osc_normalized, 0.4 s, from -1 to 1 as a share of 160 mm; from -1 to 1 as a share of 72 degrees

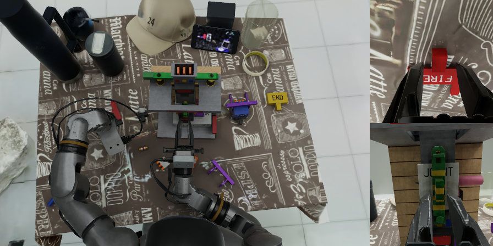R 305 18 158, 97 -3 24, -2 -100 -4, 17. L 330 248 30, 17 8 -98, -43 90 0, 32. Camera 103 1 873, 27 2 -96, 1 -100 -2

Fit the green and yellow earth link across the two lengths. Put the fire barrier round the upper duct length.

[0.000, 0.000, 0.000, 0.000, 0.000, 0.000, 0.60, 0.007, 0.002, -0.057, 0.000, 0.000, 0.000, 0.23]
